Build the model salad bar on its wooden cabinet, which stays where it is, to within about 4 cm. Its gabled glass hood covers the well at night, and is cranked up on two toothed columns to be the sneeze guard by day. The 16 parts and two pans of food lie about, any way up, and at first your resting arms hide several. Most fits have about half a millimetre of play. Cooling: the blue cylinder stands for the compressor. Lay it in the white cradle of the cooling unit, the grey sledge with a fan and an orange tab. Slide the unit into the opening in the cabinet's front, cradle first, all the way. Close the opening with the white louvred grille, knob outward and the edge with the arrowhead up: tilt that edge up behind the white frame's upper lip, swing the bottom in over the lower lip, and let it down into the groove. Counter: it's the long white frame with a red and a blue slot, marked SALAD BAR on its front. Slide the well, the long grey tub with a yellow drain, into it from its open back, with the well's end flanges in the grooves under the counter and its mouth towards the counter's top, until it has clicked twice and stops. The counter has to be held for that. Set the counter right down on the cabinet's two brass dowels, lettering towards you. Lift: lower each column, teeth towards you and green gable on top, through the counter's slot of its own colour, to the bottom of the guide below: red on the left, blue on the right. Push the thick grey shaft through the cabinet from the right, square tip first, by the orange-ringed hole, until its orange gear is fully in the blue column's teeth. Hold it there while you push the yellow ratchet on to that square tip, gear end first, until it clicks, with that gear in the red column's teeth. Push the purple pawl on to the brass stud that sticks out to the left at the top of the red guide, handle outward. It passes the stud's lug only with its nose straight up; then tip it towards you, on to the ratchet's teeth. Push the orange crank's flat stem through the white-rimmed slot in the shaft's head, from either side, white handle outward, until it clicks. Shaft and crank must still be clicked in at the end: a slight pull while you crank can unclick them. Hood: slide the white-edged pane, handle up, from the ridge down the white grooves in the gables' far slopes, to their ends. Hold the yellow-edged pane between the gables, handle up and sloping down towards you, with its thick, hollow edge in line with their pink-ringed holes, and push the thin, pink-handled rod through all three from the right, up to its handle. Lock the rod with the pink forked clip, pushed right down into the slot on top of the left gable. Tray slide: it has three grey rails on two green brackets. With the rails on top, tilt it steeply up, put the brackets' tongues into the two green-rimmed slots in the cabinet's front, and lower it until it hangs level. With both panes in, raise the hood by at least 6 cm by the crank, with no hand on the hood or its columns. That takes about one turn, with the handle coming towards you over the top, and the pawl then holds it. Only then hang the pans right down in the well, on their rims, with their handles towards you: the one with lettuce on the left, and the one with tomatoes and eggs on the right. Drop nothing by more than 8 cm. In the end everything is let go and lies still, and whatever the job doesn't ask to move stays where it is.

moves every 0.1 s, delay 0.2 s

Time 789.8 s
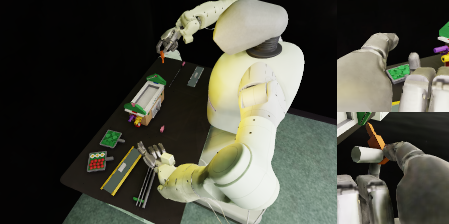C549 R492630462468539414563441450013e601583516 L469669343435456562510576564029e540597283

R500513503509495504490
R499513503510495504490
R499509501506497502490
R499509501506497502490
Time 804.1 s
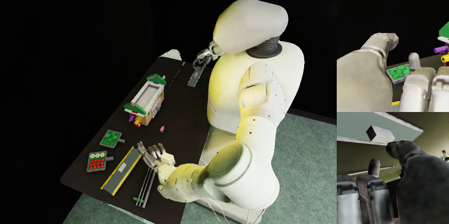C549 R557705528474582449589500455023e630606517 L469669343435456562510576564030e540597283

R498508496
R498508497
R498507497
R499505498
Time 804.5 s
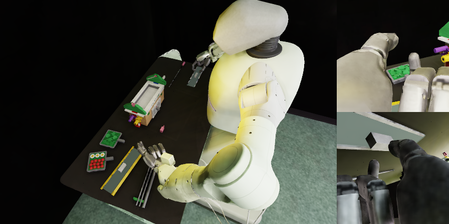C549 R556708527474582449590500455027e628608517 L469669343435456562510576564030e540597283

R499504498
R498505497
R498505497
R499504498
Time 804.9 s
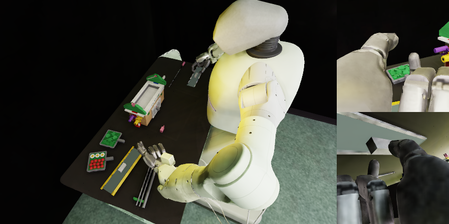C549 R555710525475582449590500455027e627609517 L469669343435456562510576564030e540597283

R499503499
R498503499
R498503498
R499503498
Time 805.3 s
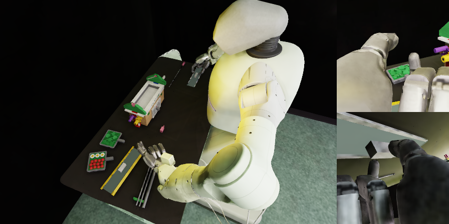C549 R555712525475582449590500456027e626610517 L469669343435456562510576564030e540597283

R499503498
R499503499
R499503499
R499503498
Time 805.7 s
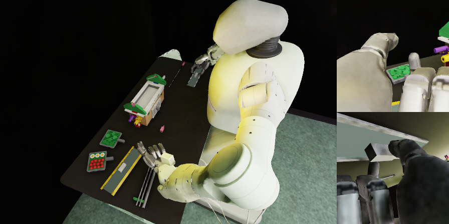C549 R554713524475582449590500455027e625611517 L469669343435456562510576564030e540597283

R499503498
R498501498499500501488
R498500498499500501488
R498500498500500500495
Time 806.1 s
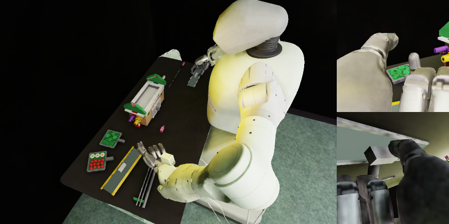C549 R554714523474582448590500455025e625611518 L469669343435456562510576564030e540597283

R499500499500500500484
R500500500500501500483
R500500500500501500490
R500500501500500500490
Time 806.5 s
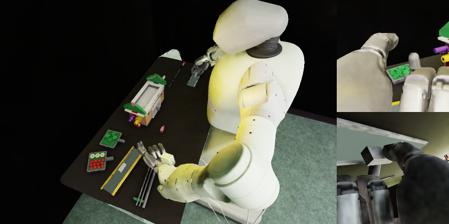C549 R553714522474581448589500455012e624612518 L469669343435456562510576564030e540597283

R500500501500500500490
hold
hold
hold
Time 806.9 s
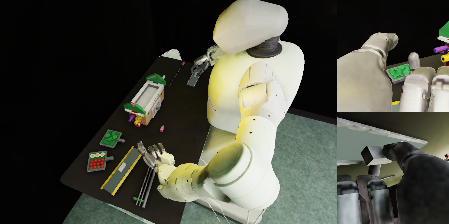C549 R554714523474581448589500455012e625611518 L469669343435456562510576564030e540597283

hold
R499497500
R500493500
R500483501
R500476501
R500484501
R500496501
